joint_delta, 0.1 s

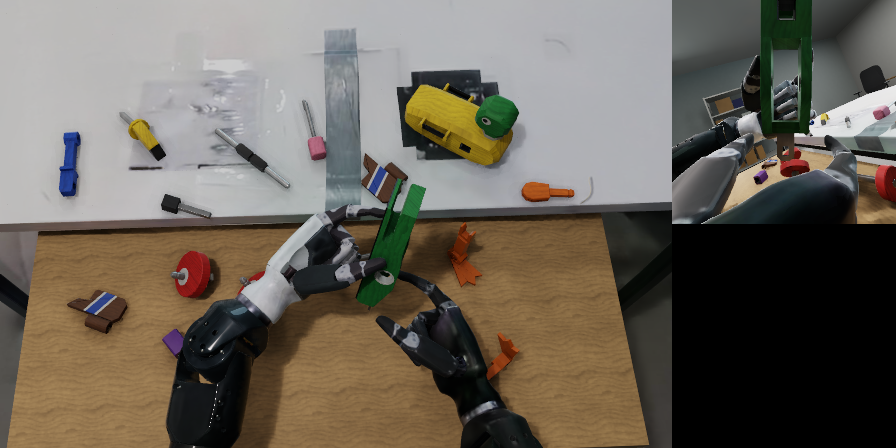R joints -2 -4 10 -1 27 16 6, 416 -75 58, 37 87 31, 89 -25 -37, 69, tips 1 88 174, 1 174 186, -13 98 116, -31 103 119, -51 105 116. L joints -22 -5 3 13 -10 9 -31, 458 -53 145, 3 -80 60, 99 -5 -12, 54, tips 36 82 177, 37 151 185, 37 94 119, 53 96 115, 70 102 111. Camera 126 -17 905, 42 2 -91, 4 -100 0

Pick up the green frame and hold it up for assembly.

R492506506498498505487497t500499500 L500502497499496500503455t500500500
